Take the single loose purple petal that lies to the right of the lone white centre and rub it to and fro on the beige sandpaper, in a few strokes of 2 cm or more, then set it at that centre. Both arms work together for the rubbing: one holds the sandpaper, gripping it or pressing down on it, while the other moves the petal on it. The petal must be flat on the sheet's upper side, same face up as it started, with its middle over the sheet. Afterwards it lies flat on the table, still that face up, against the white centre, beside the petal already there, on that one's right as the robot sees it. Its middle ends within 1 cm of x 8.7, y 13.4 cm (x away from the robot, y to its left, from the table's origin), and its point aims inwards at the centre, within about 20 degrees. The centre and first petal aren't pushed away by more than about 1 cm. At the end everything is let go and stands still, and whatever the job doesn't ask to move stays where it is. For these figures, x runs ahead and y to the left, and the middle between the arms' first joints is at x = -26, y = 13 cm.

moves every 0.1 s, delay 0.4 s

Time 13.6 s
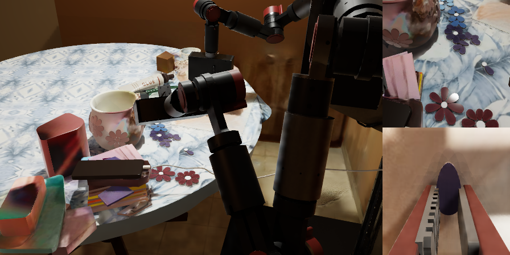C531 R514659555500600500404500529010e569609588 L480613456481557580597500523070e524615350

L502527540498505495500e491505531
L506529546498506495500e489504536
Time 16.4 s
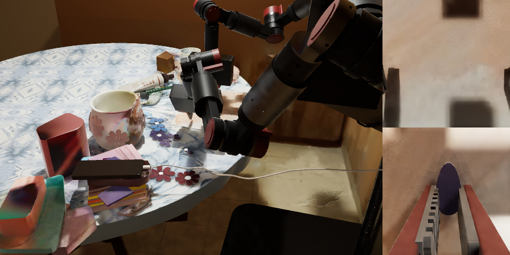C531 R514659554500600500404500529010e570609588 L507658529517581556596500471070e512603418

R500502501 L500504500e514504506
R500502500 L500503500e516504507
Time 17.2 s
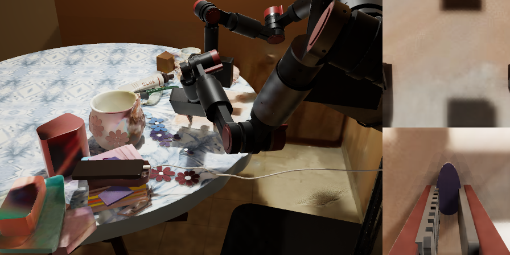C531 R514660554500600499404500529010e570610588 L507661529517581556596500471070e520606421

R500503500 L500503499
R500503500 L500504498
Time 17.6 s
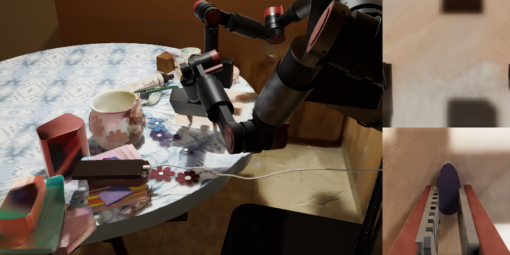C531 R514661554500600499404500529010e570610588 L507661530517580557596500471070e521606422

L500502499
L500502499
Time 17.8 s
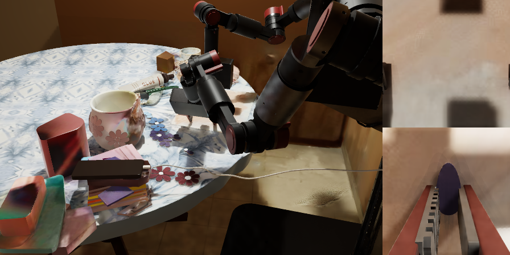C531 R514661554500600499404500529010e571610588 L507661530517580557596500471070e522606422

L500501498
L500501498
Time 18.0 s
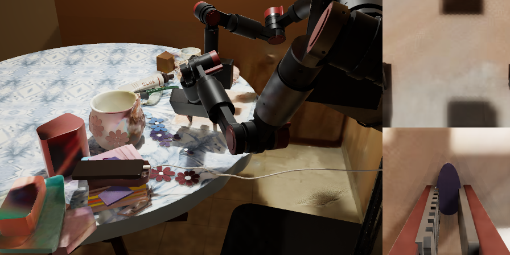C531 R514662554500600499404500529010e571610588 L507661530517580558596500471070e522606422

L500502498
L500502499
L500502499
L500502498
L500502498
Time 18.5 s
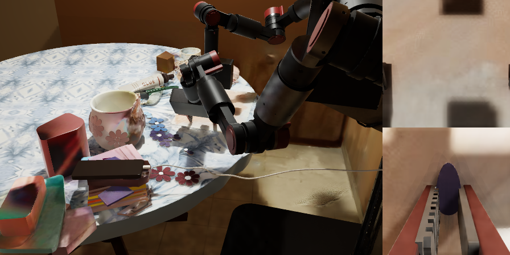C531 R514662554500600499404500529010e571610588 L507661530517580558596500471070e522607422

L500502499
hold
R500501500 L500501498
R500502500 L500501498
R500503500 L500502499
R500503500 L500502499
L499502498
L500502498
L500502499
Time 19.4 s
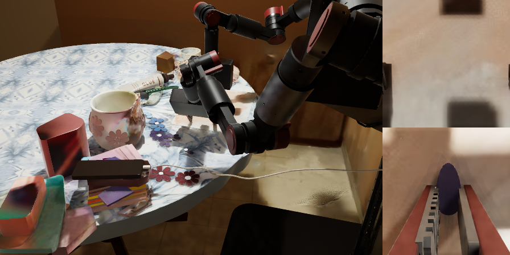C531 R514662554500600499404500529010e571610588 L507661530517580558596500471070e522607422

L500502499
L500501498
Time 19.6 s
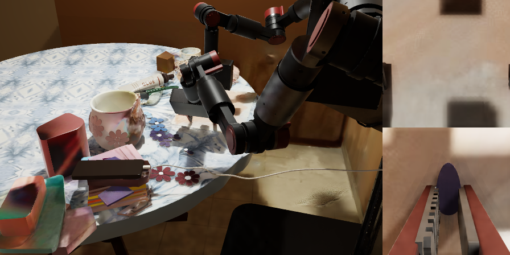C531 R514662554500600499404500529010e571610588 L507661530517580558596500471070e522606422

L500501498
L500502499
L500502499
L500502498
L500502498
L500502499
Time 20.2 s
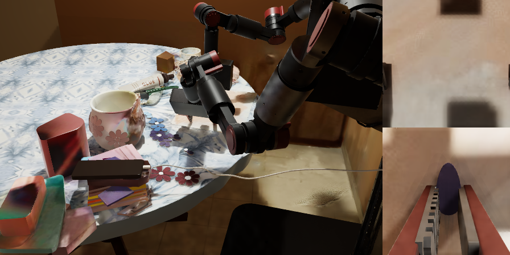C531 R514662554500600499404500529010e571610588 L507661530517580558596500471070e522607422

L500502499
L500501498
R502500506 L499501498
R504500512 L499502498
R505501515 L500502499
R505501515 L500502499
R503500512 L500502498
R504501511 L500502498
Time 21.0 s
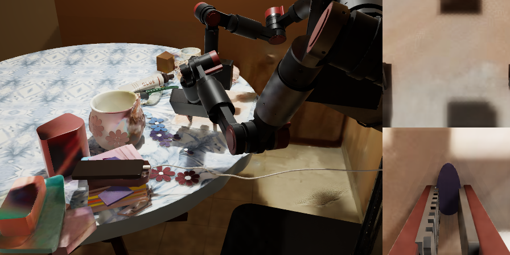C531 R514662555499600498404499529010e572610589 L507661530517580558596500471070e522607422

R505501513 L500502498
R505501515 L500502498
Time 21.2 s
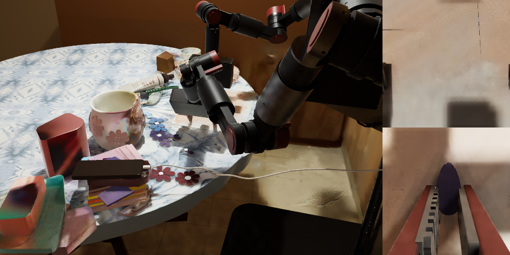C531 R514662557498600498404499529010e573610591 L507661530517580558596500471070e522606422

R505501515 L500502499
R503501511 L500502498
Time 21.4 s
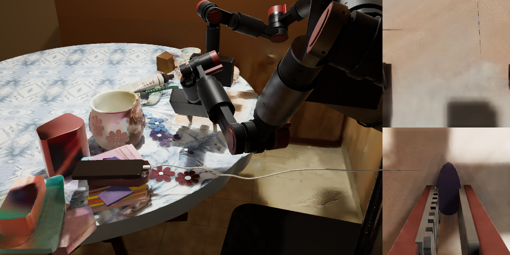C531 R515662560499600498404499529010e574610592 L507661530517580558596500471070e522606422

R500501500 L500502498
R498501491 L500502498
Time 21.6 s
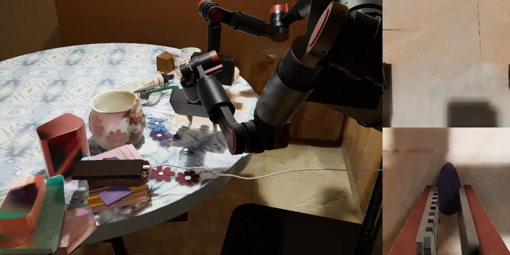C531 R515662562498600498404499529010e575610593 L507661530517580558596500471070e522606422

R497500487 L500502498
R497500486 L500502498
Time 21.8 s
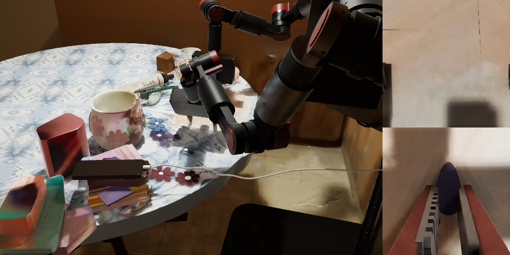C531 R516662565498600498404499529010e577609595 L507661530517580558596500472070e522606422

R497501489 L500501499
R497501489 L500502498
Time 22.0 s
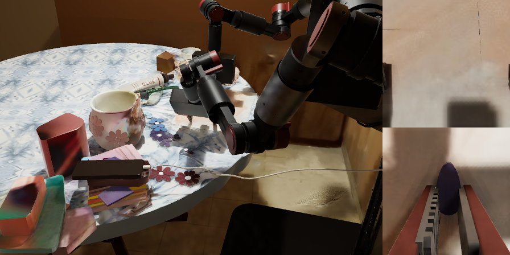C531 R516662565499600500404499529010e577609595 L507661530517580558596500472070e522606422

R497501487 L500502498
R496501485 L500502499
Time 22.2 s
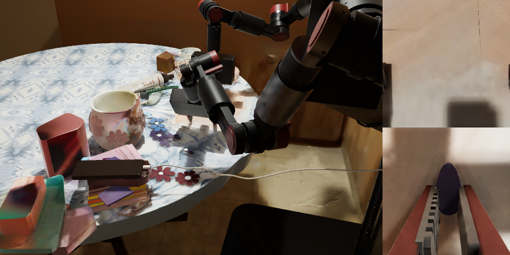C531 R516662564499600501404499530010e576609594 L507661530517580558596500472070e522606422

R496501485 L500502498
R497500488 L500502498
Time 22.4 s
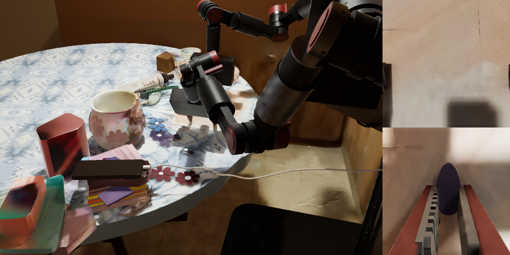C531 R515662562500600501404499529010e574610592 L507661530517580558596500472070e522606422

R501500500 L500502498
R504501510 L500501498
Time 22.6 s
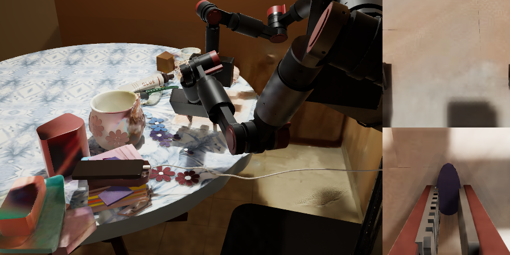C531 R514662559499600501404499530010e573610591 L507661530517580558596500472070e522606422

R505501513 L499501499
R505501514 L499502498
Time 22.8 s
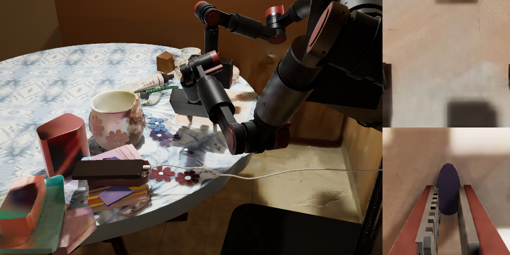C531 R514662556500600501404499529010e571610589 L507661530517580558596500472070e522606422

R504501511 L500502498
R504501511 L500502499
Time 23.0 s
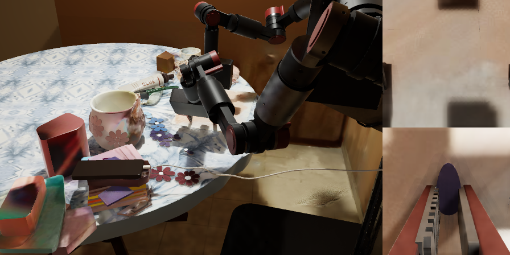C531 R514662556499600499404499529010e572610589 L507661530517580558596500472070e522607422

R504501513 L500502499
R504501515 L500502498
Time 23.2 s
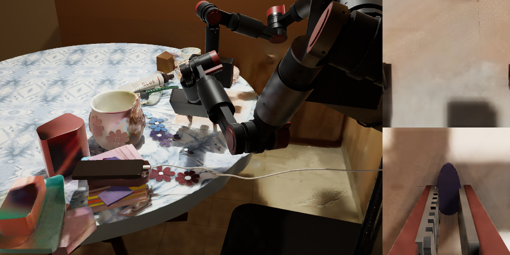C531 R514662558499600498404499529010e573610591 L507661530517580558596500472070e522606422

R505501515 L500502498
R504501512 L500502498
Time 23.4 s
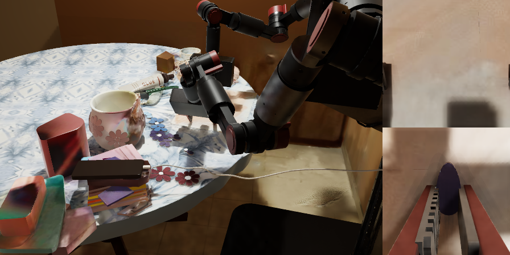C531 R515662560499600498404499529010e574610592 L507661530517580558596500471070e522606422

R500501500 L500502498
R498501490 L500502499
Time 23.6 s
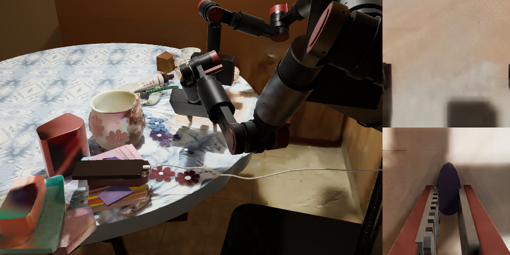C531 R516662562499600498404499529010e576610594 L507661530517580558596500471070e522606422

R497500487
R496500486 L500502498
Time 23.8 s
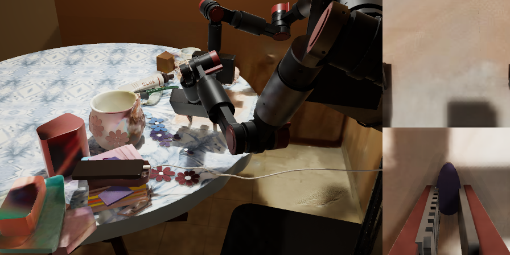C531 R516662565498600498404499529010e577609595 L507661530517580558596500471070e522606422

R497501489 L500501498
R498501489 L500501498
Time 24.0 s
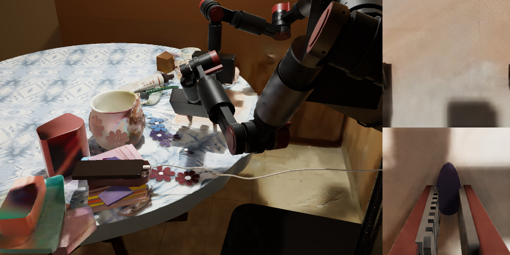C531 R516662566499600500404499529010e577609595 L507661530517580558596500471070e522606422

R497501487 L500502498
R496500485 L500502499
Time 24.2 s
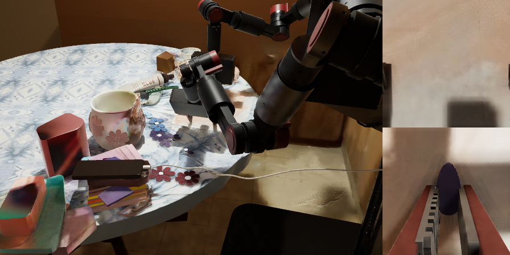C531 R516662564499600501404499530010e575609594 L507661530517580558596500471070e522606422

R496500485 L499502499
R497501488 L500502498
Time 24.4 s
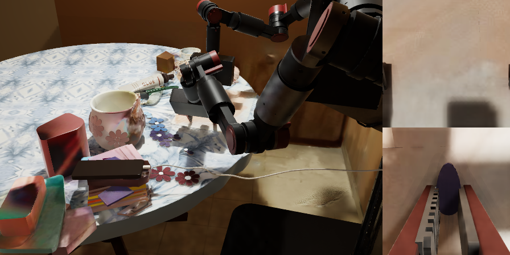C531 R515662562499600501404499529010e574610592 L507661530517580558596500471070e522607422

R501501500 L500502498
R504501510 L500502499
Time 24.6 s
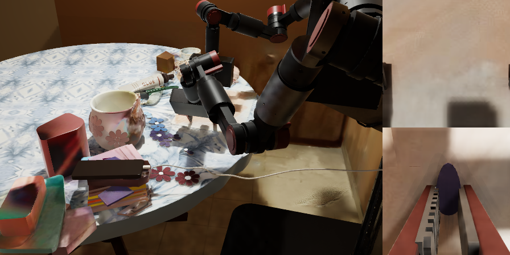C531 R515662560499600501404499530010e573610591 L507661530517580558596500471070e522607422

R505501513 L500502499
R504500514 L500501498
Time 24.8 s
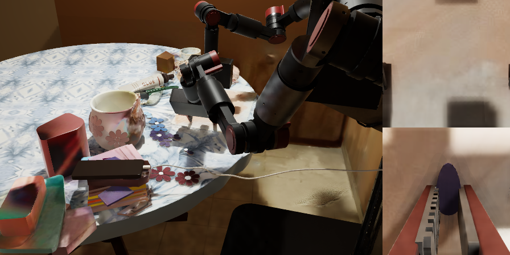C531 R514662556500600501404499529010e571610589 L507661530517580558596500471070e522606422

R504501511 L500501498
R504501511 L500502498
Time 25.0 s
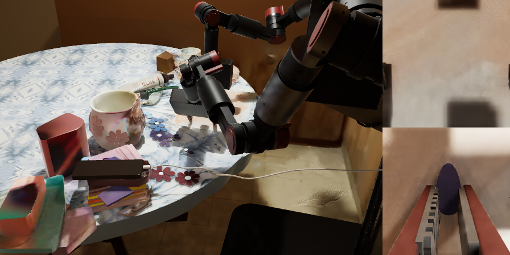C531 R514662556499600499404499529010e572610589 L507661530517580558596500471070e522606422

R504501513 L500502499
R505501515 L499502499
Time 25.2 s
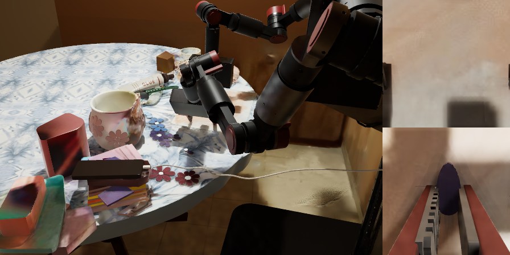C531 R514662558499600498404499529010e573610591 L507661530517580558596500471070e522606422

R505501515 L500502498
R504501511 L500502498
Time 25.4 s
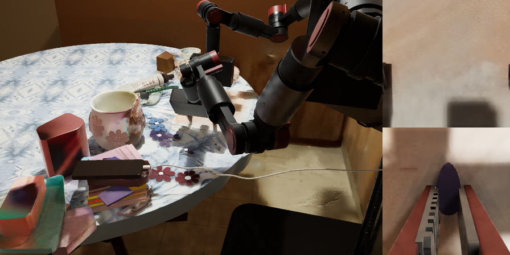C531 R515662560499600499404499529010e574610592 L507661530517580558596500471070e522607422

R500501500 L500502499
R498501491 L500502499
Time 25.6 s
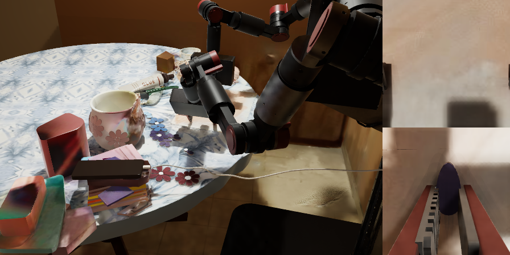C531 R516662562499600498404499529010e576610594 L507661530517580558596500471070e522606422

R497500487 L500502498
R496500486 L500501498
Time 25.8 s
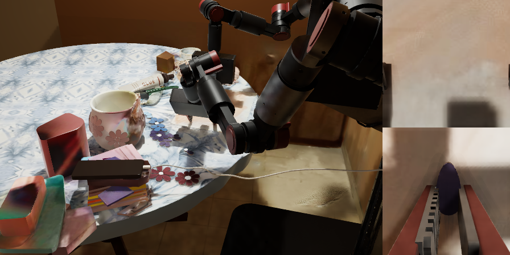C531 R516662565498600498404499529010e577609595 L507661530517580558596500471070e522606422

R497501489
R497501489 L500502499
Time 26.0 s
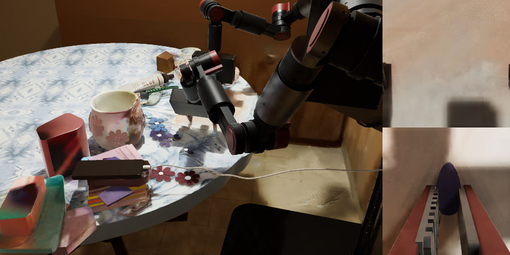C531 R517662566499600500404499529010e577609595 L507661530517580558596500471070e522606422

R497501487 L500502499
R497500487 L499502498
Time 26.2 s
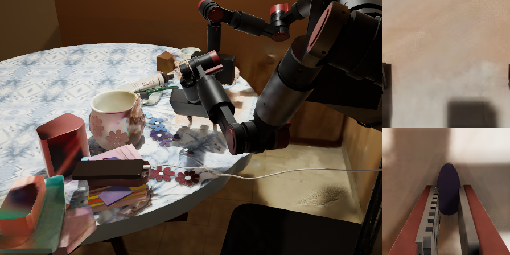C531 R516662564499600501404499530010e576609594 L507661530517580558596500471070e522606422

R498501489 L499502498
R498501489 L500501499
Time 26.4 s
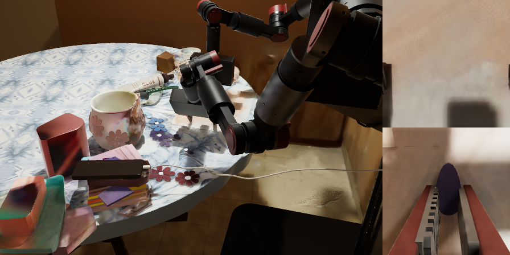C531 R515662562500600501404499529010e574610592 L507661530517580558596500471070e522607422

R498500491 L500502499
R499497494 L500502498
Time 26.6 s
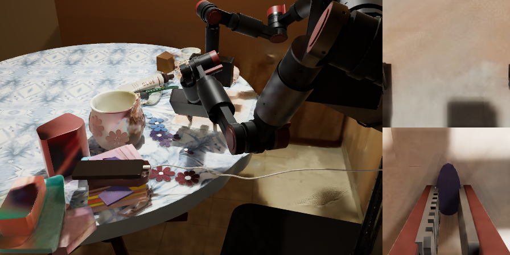C531 R514662559499600501404499530010e573610591 L507661530517580558596500471070e522606422

R500495496 L500501498
R500496498 L500502498
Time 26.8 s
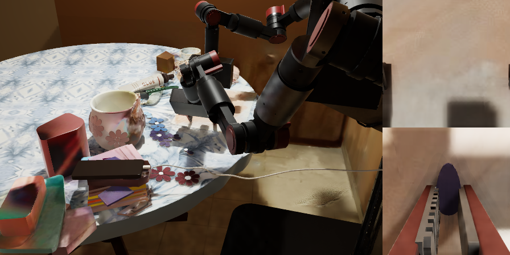C531 R514662557499600501404499529010e572610589 L507661530517580558596500471070e522606422

R500495499 L500496498
R499492498 L500490497
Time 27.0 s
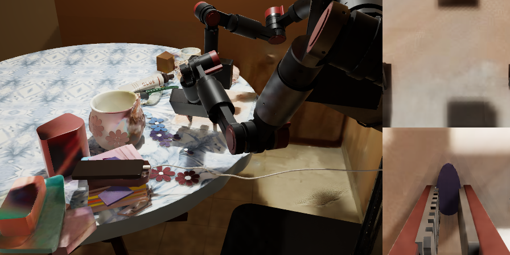C531 R514662555500600500404499529010e571610588 L507661530517580558596500471070e522606422

R499491498 L499488497
R499491498 L499486498
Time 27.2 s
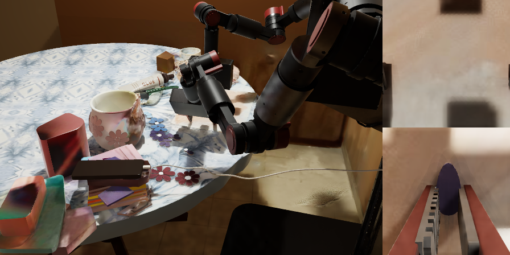C531 R514662554500600500404500529010e571610588 L507661530517580558596500471070e522606422

R500495499 L500492499
L500498500
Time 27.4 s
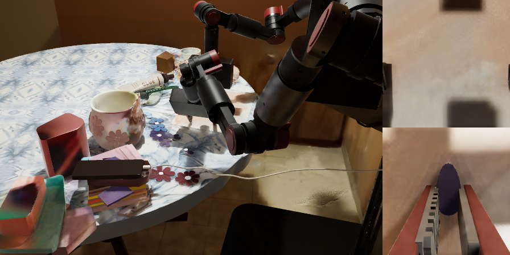C531 R514661554500600500404500529010e570610588 L507661529517580557596500471070e522607421

hold
hold
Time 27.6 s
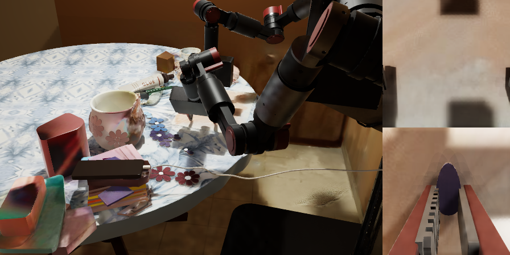C531 R514659554500600500404500529010e569609588 L507659528518581556596499471070e522607421

hold
L499499498e500501499
